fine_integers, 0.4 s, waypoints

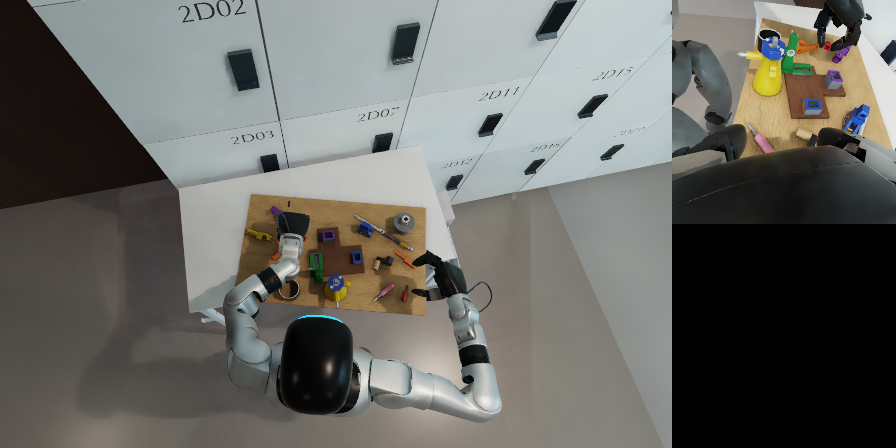R 255 -215 165, 6 83 -56, 98 6 21, 54, tips -29 51 137, -31 115 129, -55 42 57. L 368 99 66, -6 -16 -98, 98 -18 -3, 16, tips 25 69 127, 29 94 125, 56 43 50. Camera -14 -21 1181, 36 2 -93, 8 -100 1
25525,-21518,16523,-15281,-18162,-10284,5421,-2916,5119,13722,-3115,11502,12888,-5542,4183,5670,36796,9866,6611,23405,19492,-2331,1588,2503,6895,12711,2922,9350,12499,5629,4256,5001

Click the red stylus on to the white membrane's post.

26418,-14706,16842,-12523,-20459,-11010,4091,-2838,5711,13686,-3033,11188,12874,-5542,4184,5668,33780,8930,10928,23035,16950,-5371,0,2503,6894,12711,2928,9367,12505,5628,4256,4999
